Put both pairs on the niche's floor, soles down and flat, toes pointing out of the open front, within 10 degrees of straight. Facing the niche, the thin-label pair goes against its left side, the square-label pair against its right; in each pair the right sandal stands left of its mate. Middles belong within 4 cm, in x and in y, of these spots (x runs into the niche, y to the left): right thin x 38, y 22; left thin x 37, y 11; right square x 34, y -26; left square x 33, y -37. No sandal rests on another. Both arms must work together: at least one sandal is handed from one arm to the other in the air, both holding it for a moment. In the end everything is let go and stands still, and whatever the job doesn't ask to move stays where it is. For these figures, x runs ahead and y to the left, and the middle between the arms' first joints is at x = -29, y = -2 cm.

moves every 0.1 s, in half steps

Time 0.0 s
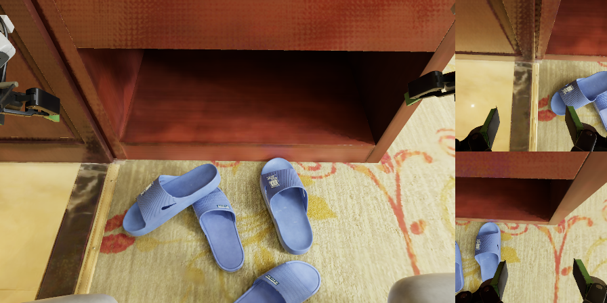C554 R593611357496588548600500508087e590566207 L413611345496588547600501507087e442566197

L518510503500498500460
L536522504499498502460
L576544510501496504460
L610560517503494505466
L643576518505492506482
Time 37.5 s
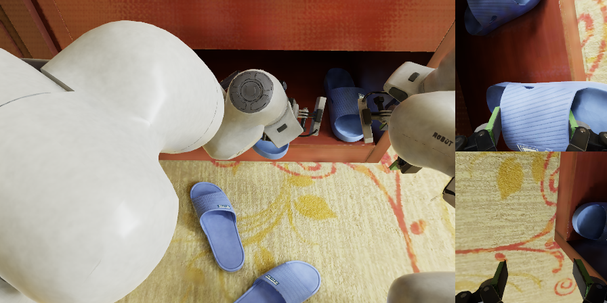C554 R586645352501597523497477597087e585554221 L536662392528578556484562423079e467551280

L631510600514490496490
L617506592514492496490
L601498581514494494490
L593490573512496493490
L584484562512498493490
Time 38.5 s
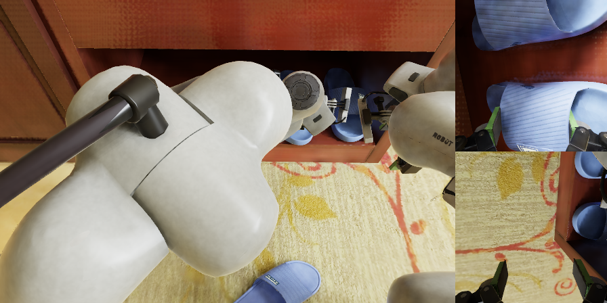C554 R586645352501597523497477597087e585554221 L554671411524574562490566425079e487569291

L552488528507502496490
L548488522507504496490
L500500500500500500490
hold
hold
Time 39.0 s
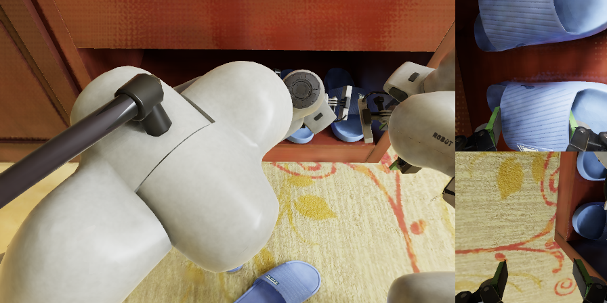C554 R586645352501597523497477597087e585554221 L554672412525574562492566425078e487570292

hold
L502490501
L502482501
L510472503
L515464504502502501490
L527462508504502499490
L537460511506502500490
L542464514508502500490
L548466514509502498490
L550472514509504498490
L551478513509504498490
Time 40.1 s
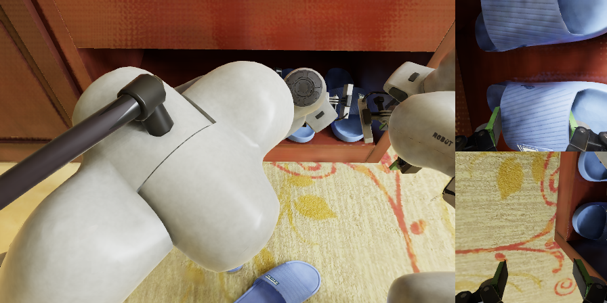C554 R586645352501597523497477597087e585554221 L555671413524574562492566425078e487570292

L547482511509504498490
L545484509509504498490
L543486508509504498490
L543488508509504498490
L543488508509504498490
L543488508509504498490
L543488508509504498490
L543488508509504498490
L543488508509504498514
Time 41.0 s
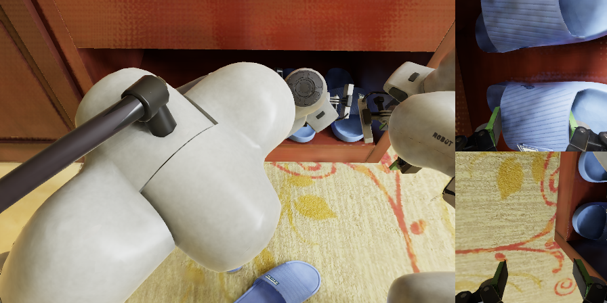C554 R586645352501597523497477597087e585554221 L555672413524574563492566425078e488571292

L543488508509504498509
L543488508509504498509
L543488508509504498507
L539488503507504498500
L535486502507502498500
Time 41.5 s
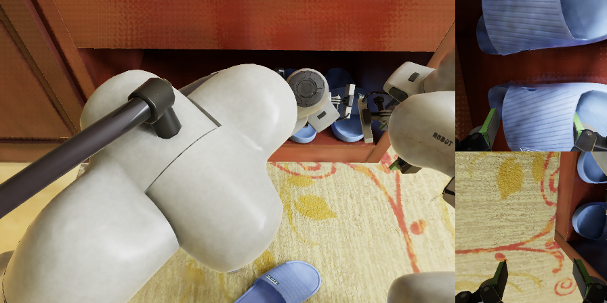C554 R586645352501597523497477597087e585554221 L556672414524574563492566426087e488572292

L535486502507502498500
L535486502507502498500
L535486502507502498500
L535486502507502498500
L535486502507502498500
L535486502507502498500
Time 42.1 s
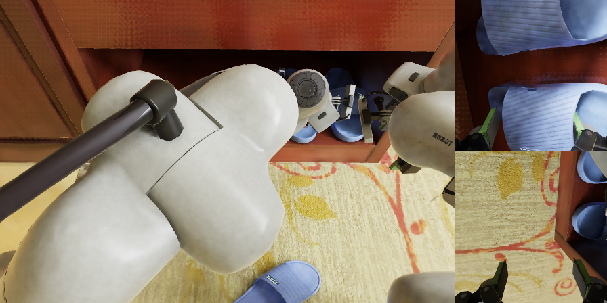C554 R586645352501597523497477597087e585554221 L556672414524574563491567426087e489572292

L535486502505502497500
L535486502505502497500
L534486504506502495500
L534486504506502495500
L535486502506502495500
L534486504506502495500
L535486502505502497500
L535486502505502497500
L535486502505502497500
L535486502505502497500
L535486502505502497500
L535486502505502497500
L534486504505502497460
L535486502505502497460
L534486504505502497460
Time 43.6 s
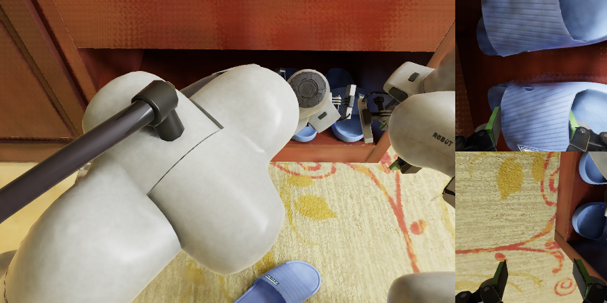C554 R586645352501597523497477597087e585554221 L557672414524573564491567426079e489572292

L532488503505502497460
L529488502505502497460
L523488500505502497460
L513488499
L502488499
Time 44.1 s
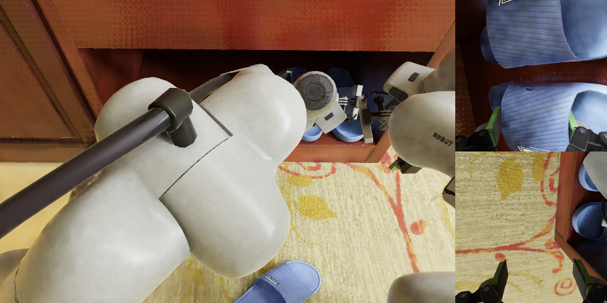C554 R586645352501597523497477597087e585554221 L561671414525572565491568427078e491574292

L496488499
L494490500
L492482500
L490474499
L490468497
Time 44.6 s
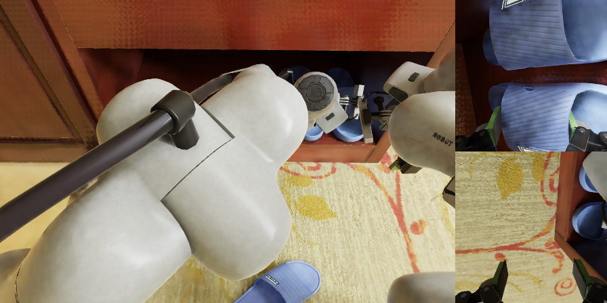C554 R586645352501597523497477597087e585554221 L562671415526571565491569428078e491575291

L493464496502500499490
L493468494
L492472493
L490480493
L488482492
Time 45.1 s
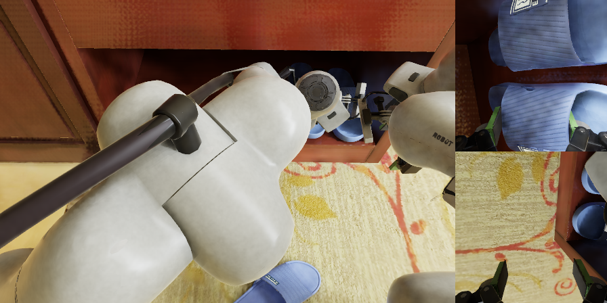C554 R586645352501597523497477597087e585554221 L563668415526570567492570429078e491574290

L485484494
L485484494
L488486492
L488488490
L492494491
L496500493
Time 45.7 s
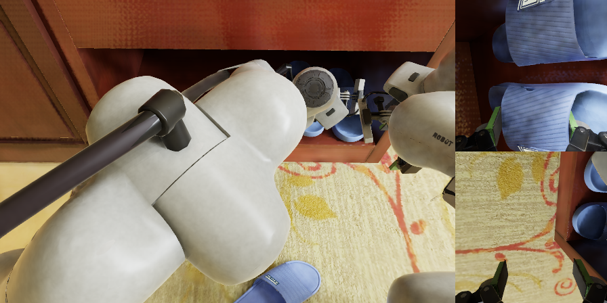C554 R586645352501597523497477597087e585554221 L561666414526570566494570429078e490572290

L499502496
L502504499
L504504501
hold
hold
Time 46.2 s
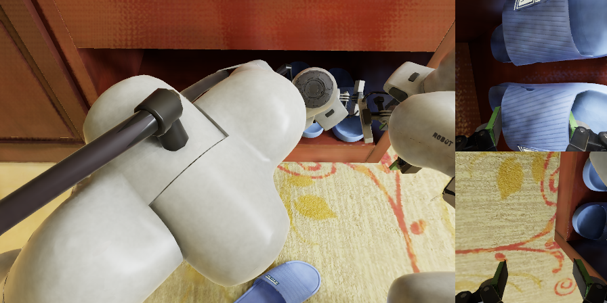C554 R586645352501597523497477597087e585554221 L561666414526570566492570429078e490572290

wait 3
L501500504
L501500504
L501498504
L503506505
L503512505
L503516505
L502520507
L502522507
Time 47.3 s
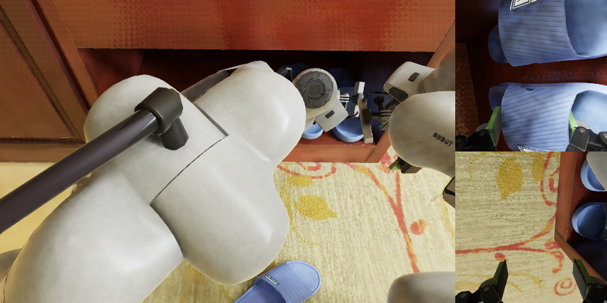C554 R586645352501597523497477597087e585554221 L561667413526571565492569428078e490572290

L504522509
L504516509
L505512510
L505508510
L508506509
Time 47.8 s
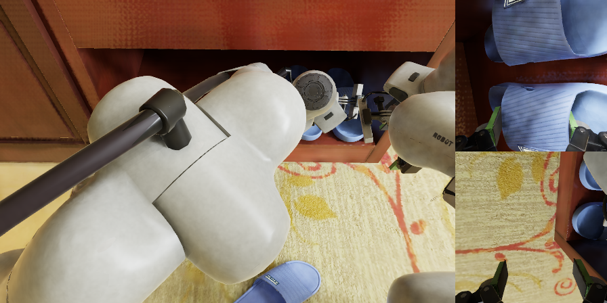C554 R586645352501597523497477597087e585554221 L560669413526571565491569428078e490573290

L506506508502500499514
L506506508502500499509
L505506506502500499509
L503502505502500499507
hold
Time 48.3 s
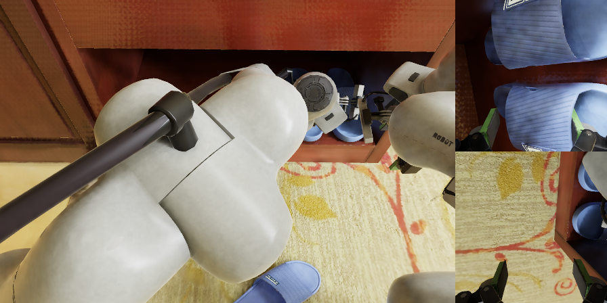C554 R586645352501597523497477597087e585554221 L562670414526571566491570429087e491574291

hold
L496500501
L496498501
hold
hold
hold
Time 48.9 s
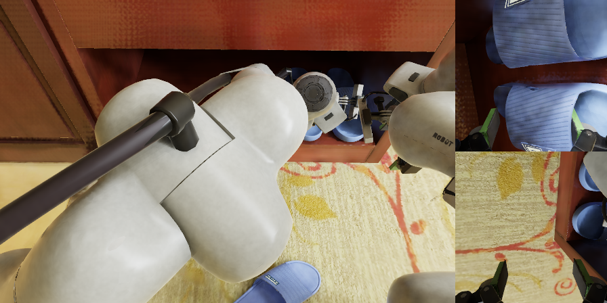C554 R586645352501597523497477597087e585554221 L561670415526570566491570429087e491574291

hold
hold
hold
hold
hold
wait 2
